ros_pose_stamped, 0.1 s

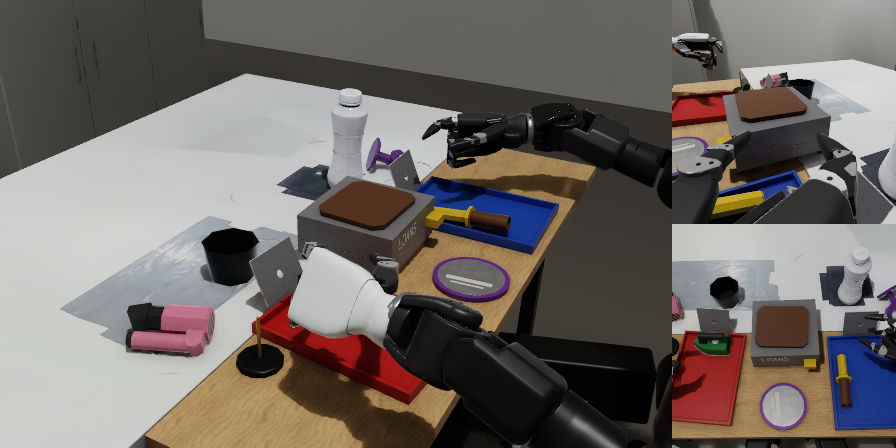R 483 -149 126, 32 94 -9, 95 -32 0, 52, tips 22 57 204, 18 129 203, 3 68 134, -20 76 137, -43 84 138. L 419 263 138, 40 -90 -15, 91 38 16, 51, tips 5 77 186, 9 149 182, 20 97 133, 42 104 129, 65 111 125. Camera 57 906 578, 45 -76 -48, -86 -51 1
right_pose: {position: {x: 0.4828, y: -0.1491, z: 0.1257}, orientation: {x: -0.601, y: -0.428, z: -0.548, w: 0.394}}
right_gripper: {position: 0.0517}
right_thumb: {thumb_x: 0.0220, thumb_y: 0.0571, thumb_z: 0.2042}
right_index: {index_x: 0.0176, index_y: 0.1292, index_z: 0.2027}
right_middle: {middle_x: 0.0034, middle_y: 0.0684, middle_z: 0.1344}
right_ring: {ring_x: -0.0202, ring_y: 0.0762, ring_z: 0.1367}
right_little: {little_x: -0.0430, little_y: 0.0845, little_z: 0.1380}
left_pose: {position: {x: 0.4192, y: 0.2632, z: 0.1384}, orientation: {x: 0.463, y: 0.599, z: -0.309, w: 0.576}}
left_gripper: {position: 0.0507}
left_thumb: {thumb_x: 0.0046, thumb_y: 0.0769, thumb_z: 0.1861}
left_index: {index_x: 0.0092, index_y: 0.1489, index_z: 0.1817}
left_middle: {middle_x: 0.0196, middle_y: 0.0967, middle_z: 0.1326}
left_ring: {ring_x: 0.0418, ring_y: 0.1036, ring_z: 0.1288}
left_little: {little_x: 0.0646, little_y: 0.1109, little_z: 0.1254}

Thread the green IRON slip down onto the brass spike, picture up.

right_pose: {position: {x: 0.5035, y: -0.1648, z: 0.1299}, orientation: {x: -0.612, y: -0.450, z: -0.509, w: 0.405}}
right_gripper: {position: 0.0281}
right_thumb: {thumb_x: 0.0213, thumb_y: 0.0665, thumb_z: 0.2041}
right_index: {index_x: 0.0168, index_y: 0.1191, index_z: 0.2024}
left_pose: {position: {x: 0.4489, y: 0.2640, z: 0.1329}, orientation: {x: 0.496, y: 0.629, z: -0.309, w: 0.512}}
left_gripper: {position: 0.0478}
